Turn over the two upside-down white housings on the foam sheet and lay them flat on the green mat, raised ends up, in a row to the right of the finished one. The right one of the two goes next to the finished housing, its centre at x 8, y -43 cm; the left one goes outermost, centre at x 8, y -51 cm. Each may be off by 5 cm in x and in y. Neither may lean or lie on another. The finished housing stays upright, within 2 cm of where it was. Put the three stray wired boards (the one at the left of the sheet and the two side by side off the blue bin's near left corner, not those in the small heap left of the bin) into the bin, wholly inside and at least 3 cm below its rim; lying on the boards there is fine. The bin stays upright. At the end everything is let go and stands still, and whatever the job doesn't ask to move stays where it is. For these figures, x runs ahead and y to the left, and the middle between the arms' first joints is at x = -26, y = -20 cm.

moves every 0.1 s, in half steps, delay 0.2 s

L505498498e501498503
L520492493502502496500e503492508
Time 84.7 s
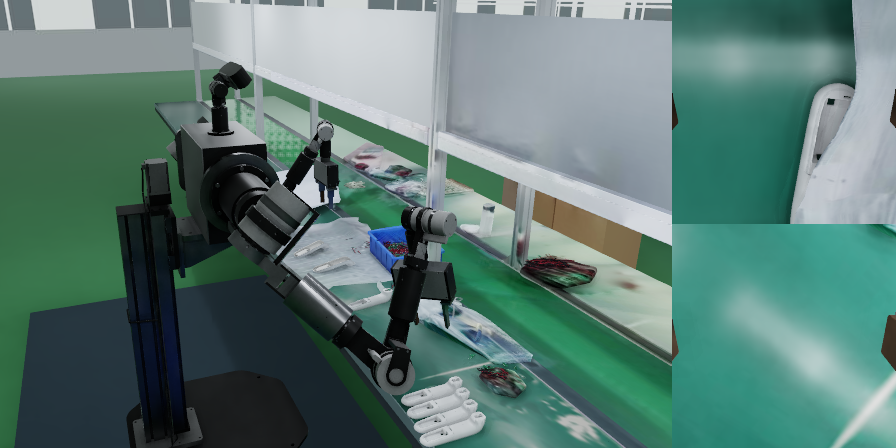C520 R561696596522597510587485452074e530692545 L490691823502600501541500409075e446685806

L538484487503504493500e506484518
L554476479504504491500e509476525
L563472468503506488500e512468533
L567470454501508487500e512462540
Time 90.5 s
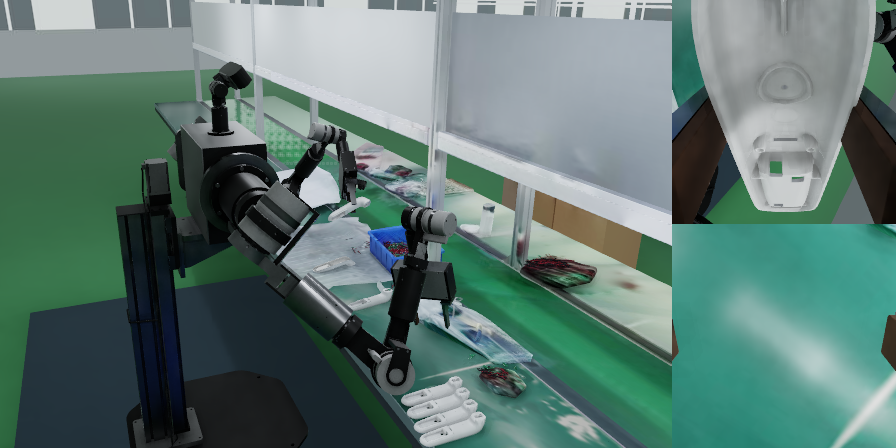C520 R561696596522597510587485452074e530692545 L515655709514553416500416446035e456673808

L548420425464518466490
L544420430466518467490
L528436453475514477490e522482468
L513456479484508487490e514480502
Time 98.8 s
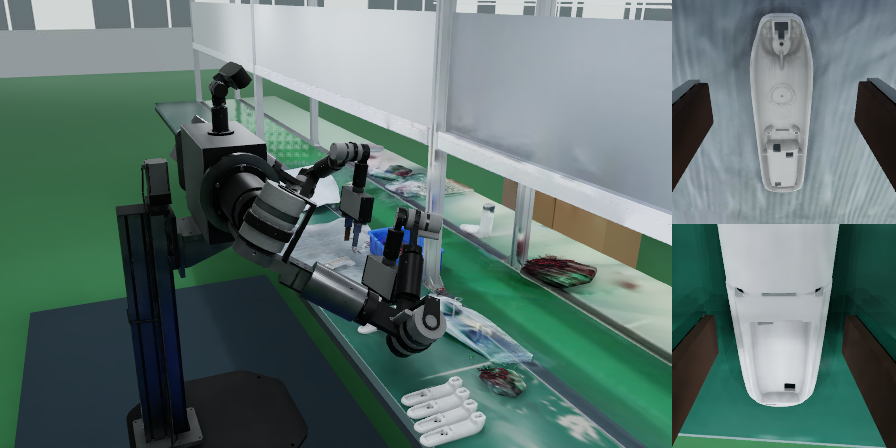C520 R526710622479597487551500414045e541685564 L512693727487599493545500410050e473657788

hold
R500482500 L487512495
R500464500 L473524487
R499440502509500504500 L462546482
R499458502509500504500e510486502 L476534490e481544483
R501454503511500505500 L473538491e475554477
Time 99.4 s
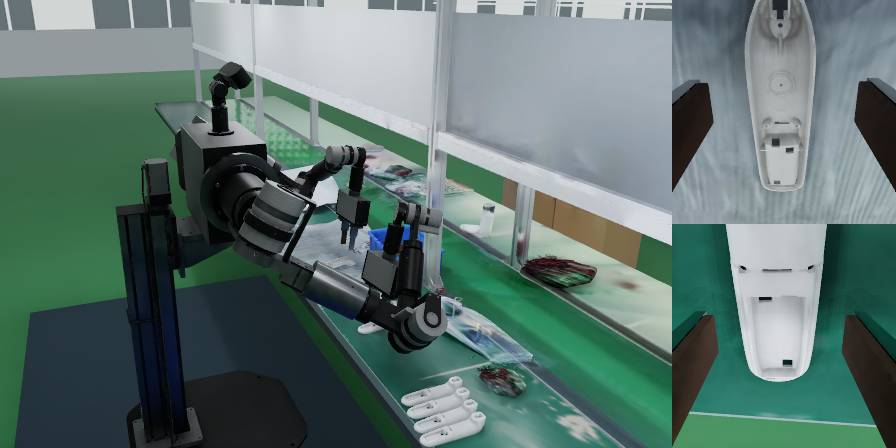C520 R526703622478597490551502414045e543684566 L507698724488599493544500410050e471662788

R500448500513500505500 L476548486
R502476501508502501500e509488495 L489528495e486526492
R502480501506500502500 L496524500
R501484498 L497530497
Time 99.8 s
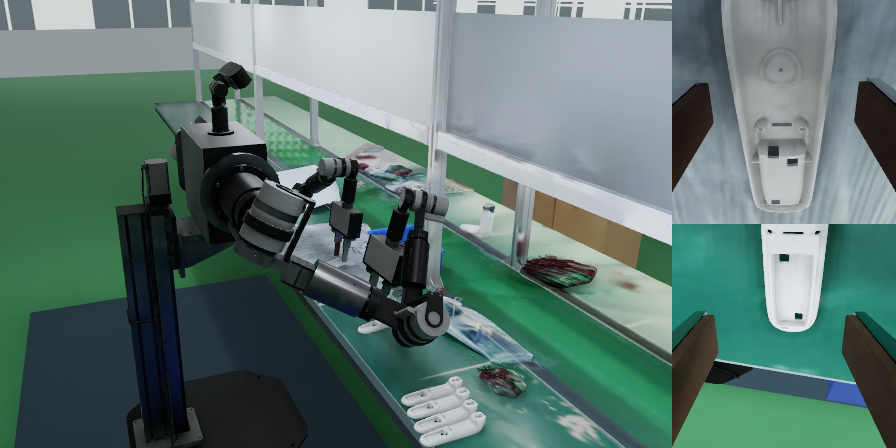C520 R526695623476597497550510414045e545681566 L503705723487599494545500410050e467671786

R500496500 L496528498
L497514501502500501477e488524482
L499504502502500501477e491518481
L500502496498500499491
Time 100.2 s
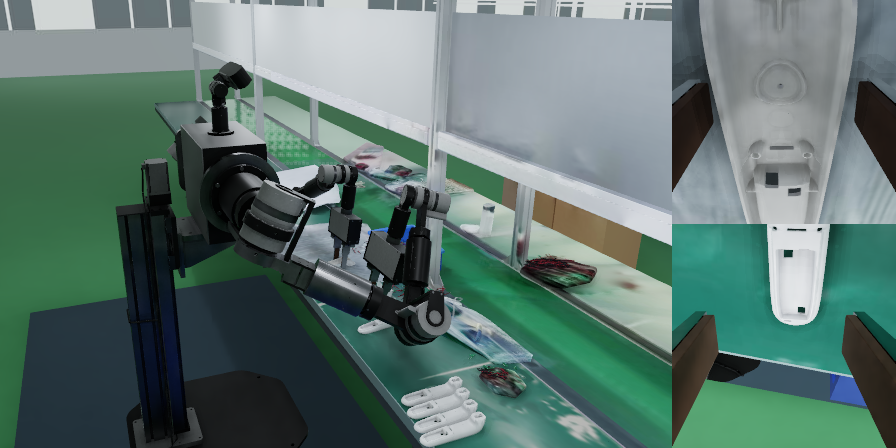C520 R526693622475597498551512415045e545680566 L503710723487599494544501410036e465674785

L500500500500500500493
L499500502500500500493
L500500500500500500493
hold
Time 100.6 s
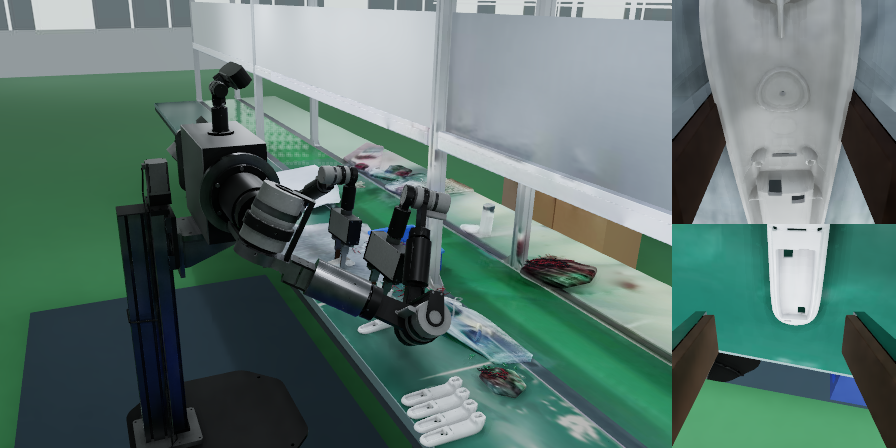C520 R526693622475597498551512415045e546680566 L503710723487599494544500410035e464675783

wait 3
R501476509512498503505 L503476497
R501454518523494507505 L505454493
R501428544540490512500 L518422477479506483490
R502406568554486516500 L528396464459512468490
R503400581558484517500e494504541 L535392458451516462490
R503402588560484518500e485512552 L540392451446516458490
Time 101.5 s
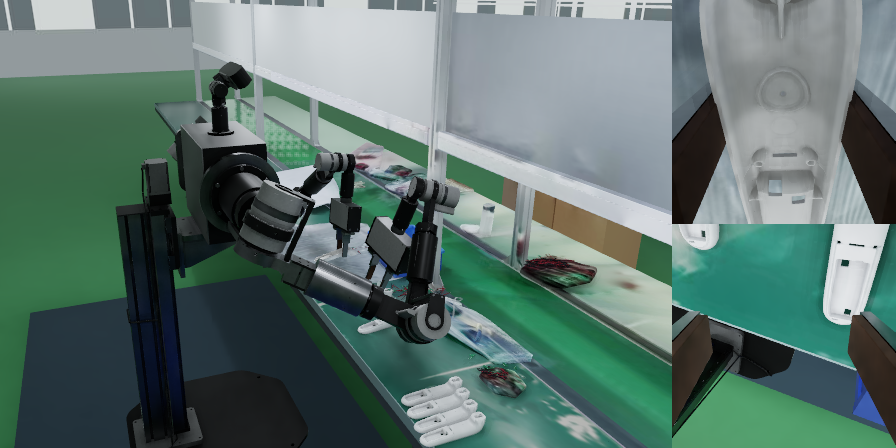C520 R526681630467592519554535423049e546679567 L505697719495598483541486410035e465674783

R501404591560484518500 L540394450446516458490
R503408588558484517500 L540400450449516462490e480516528
R503406592560484518500 L544398447447516461490e479520526
R501410591559484520500 L542400450450516460490
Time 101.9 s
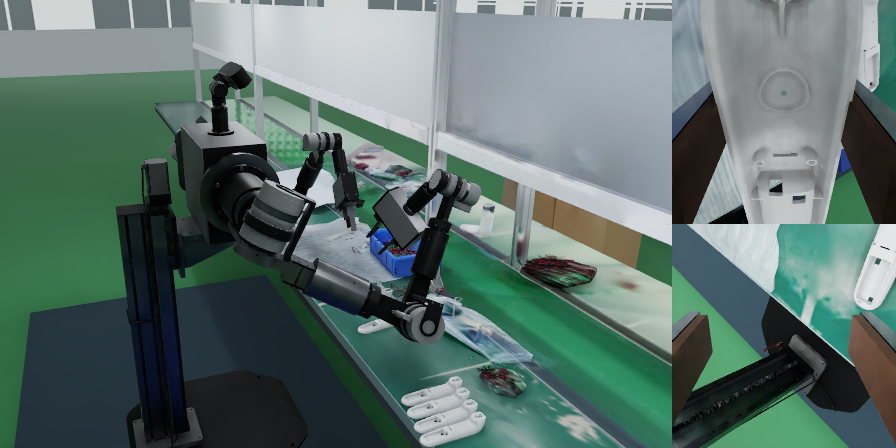C520 R527659649452570552554571455049e544680576 L514673708520581444518441421035e462677787

R502414590557484519500 L541398448447516461490
R502420585554486516500 L539400447447516461490e478530485
R499440565540490512500 L536398450447516461490e483522489
R498462540525492508500 L532402459452514465490
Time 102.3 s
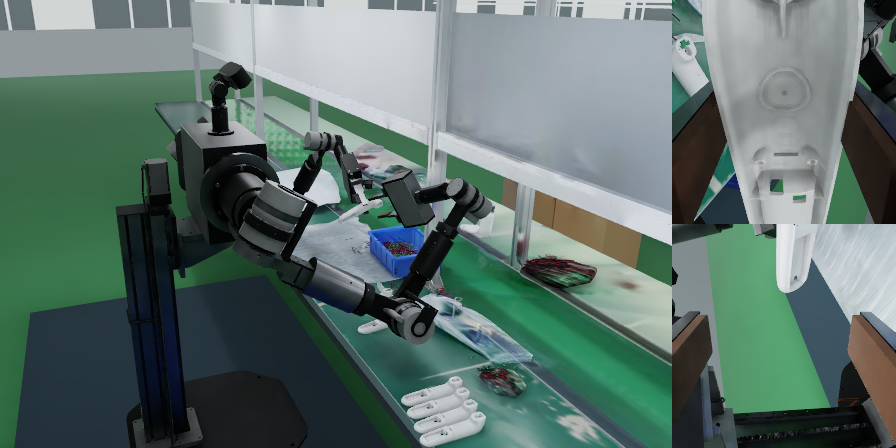C520 R527639669437534570546589498049e538683588 L524650695530542415485414452035e457683787

R501482520511496505500 L521426474465510475490
R500496504 L509450489476506484490e500498506
Re494500510 L502476494488504493490e502494522
Re495500511
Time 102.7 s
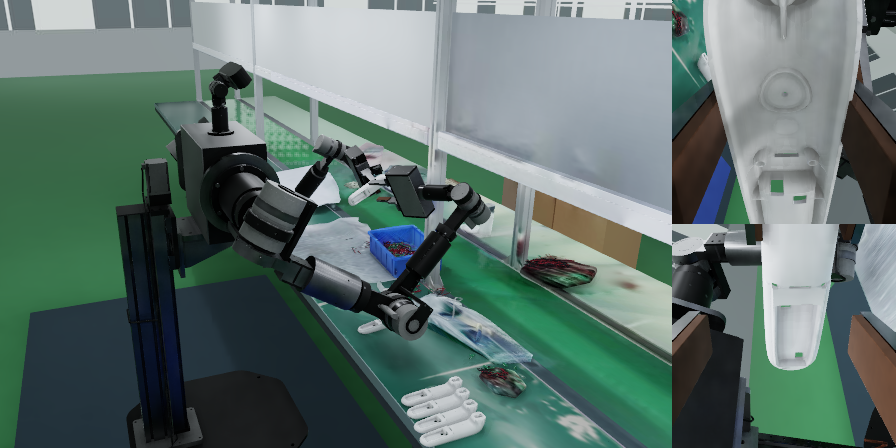C520 R527632677432520571541590514049e535683596 L530631688528507404461410483035e455687782

hold
hold
hold
R486502512
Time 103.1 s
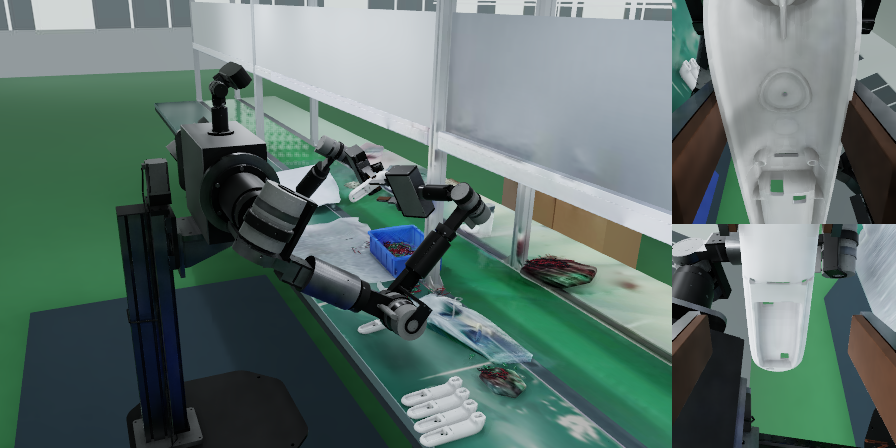C520 R527632677432519571541590514049e534684597 L530630688527503404460410486035e455686785

R474506526
R469510533
R467510532
R472508525
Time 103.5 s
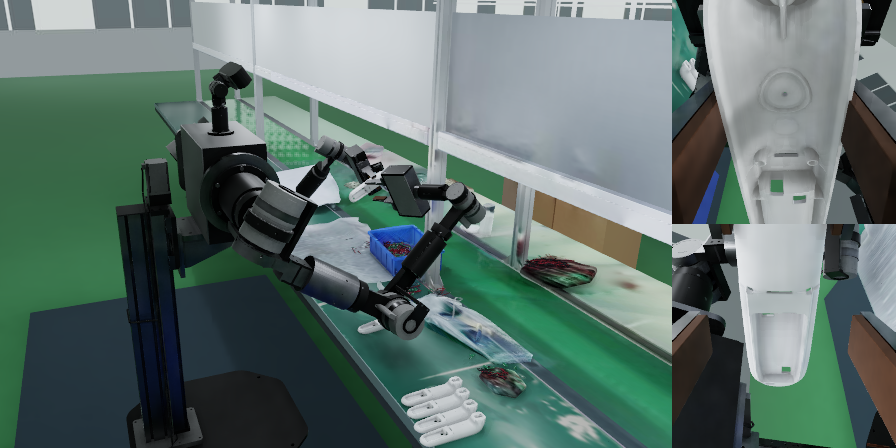C520 R524633680432519571541590514049e532685599 L530630688527503404459410486035e455686785

R479506519
R489502511500500500477
R497500503500500500477
R500500500500500500491
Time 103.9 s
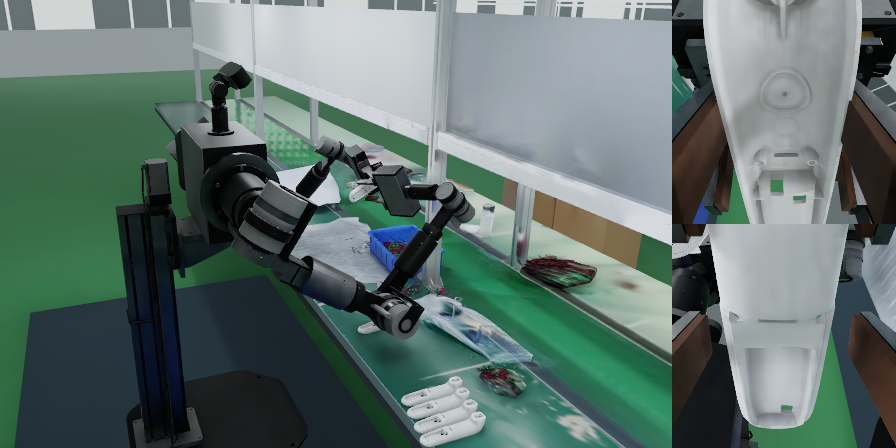C520 R519635685432519571541590514042e529686602 L530630688527503404459410486035e455686785

R500500500500500500493
R500500500500500500493
R500500500500500500493
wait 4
L500500500500500500516
L500500500500500500516
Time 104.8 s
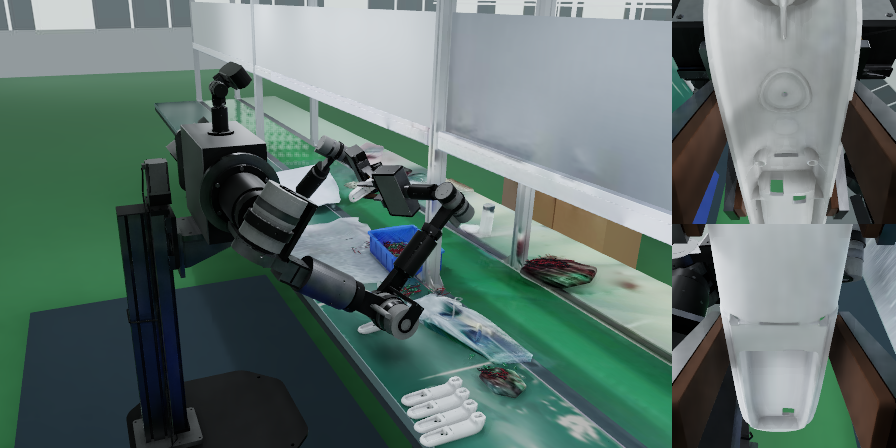C520 R519635685432519571541590514034e529686602 L530630688527503404459410486035e455686785

L500500500500500500507
hold
hold
hold
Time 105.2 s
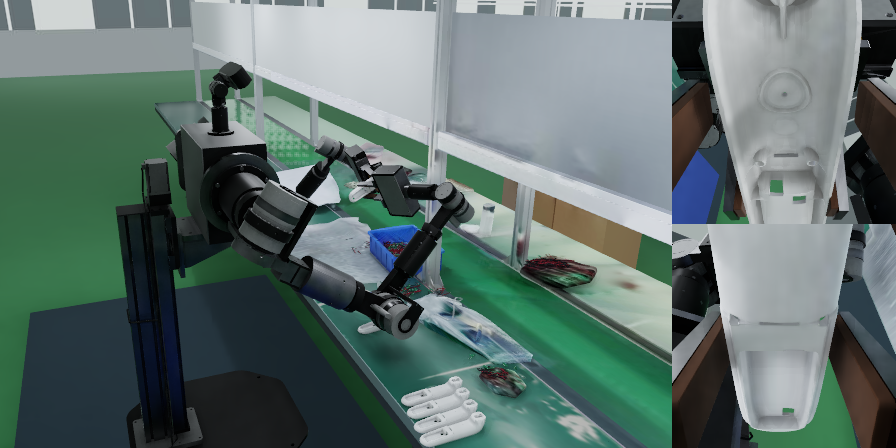C520 R519635685432519571541590514034e529686601 L530630688527503404459410486050e455686786

R510506480496500498490 L495504524503500499500
R521512461493502497490 L490508546504502500500
R522542437470508490504 L485530574526510494500
R517572416445514482500 L478552599550520488500e522416626
R511582416439518479490 L481560605556522484488e522402619
R506590418437518478490 L482572607558524485488
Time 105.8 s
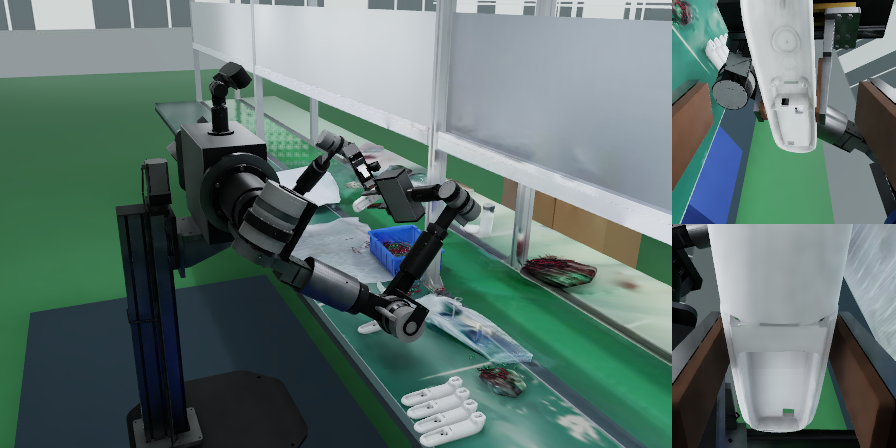C520 R522644672438541567547588490034e535684593 L525637702518522404454416472050e456678799

R501598420436516478504 L483576603558524485495
R498598426436516478500 L486576598556522484500
R497602429436516478490e506494500 L484584597558522485500
R496600438437516478490e495504511 L486584592558524485500
